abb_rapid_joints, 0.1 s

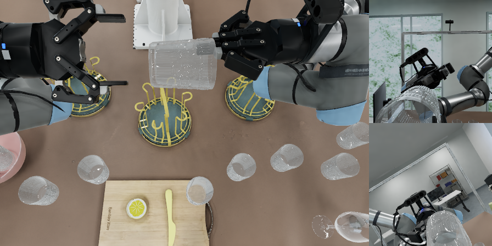R joints 61 -36 63 35 128 81, 595 -65 539, 1 100 0, 85 -1 -52, 88. L joints -57 -139 -71 -209 -123 -44, 566 54 516, 6 -100 0, -100 -6 0, 7. Camera 834 -16 815, -40 9 -91, 7 100 7
T_ROB_R: MoveAbsJ [61.5,-35.9,62.9,35.3,128.1,81.2], vmax, fine, tool0;
T_ROB_R: g_MoveTo 87.6;
T_ROB_L: MoveAbsJ [-57.2,-139.1,-71.0,-208.8,-123.0,-44.5], vmax, fine, tool0;
T_ROB_L: g_MoveTo 7.3;

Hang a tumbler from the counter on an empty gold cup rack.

T_ROB_L: MoveAbsJ [-57.2,-139.6,-70.5,-209.4,-123.2,-44.9], vmax, fine, tool0;
T_ROB_L: g_MoveTo 0.0;
